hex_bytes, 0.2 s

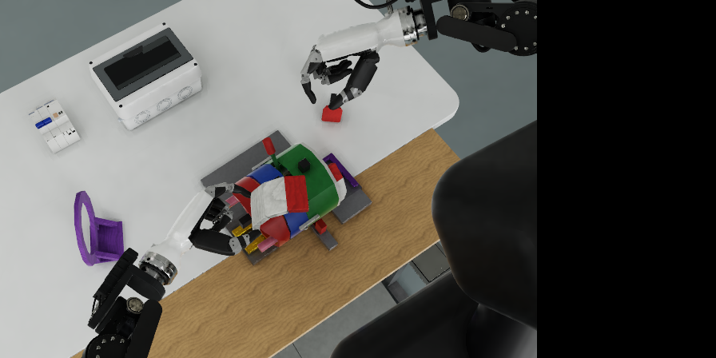R 81 808 501, -26 27 -93, -93 -34 16, 21, tips -110 116 151, -124 163 166, -106 114 121, -122 112 104, -143 110 95. L -26 896 356, 99 -6 16, -16 3 99, 55, tips 47 101 186, 50 189 196, 52 125 145, 71 130 131, 93 133 126. Camera 1173, 0 91 42, 100 0 0

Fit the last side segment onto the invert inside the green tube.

8588A792087B8FE7EAB658008008008008008008008008008008008008008008006ED87A9708EB6F2826E37800800800800800800800800800800800800800800800
